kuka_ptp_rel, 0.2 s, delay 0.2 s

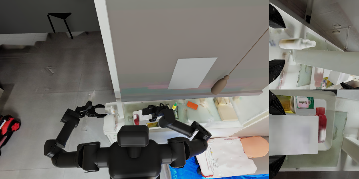R joints -28 -53 47 -141 32 61 78, 377 -145 112, 25 27 -93, 96 7 28, 85. L joints -12 61 -24 -93 32 5 -59, 440 241 86, 22 -82 -53, -96 -27 0, 70. Camera -130 4 1331, 53 -3 -85, -5 -100 0

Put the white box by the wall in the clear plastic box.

R: PTP_REL {A1 0.87, A2 0.04, A3 -0.15, A4 0.60, A5 -0.25, A6 -0.82, A7 -1.09}
R: GRIP(70.6)
L: GRIP(69.8)
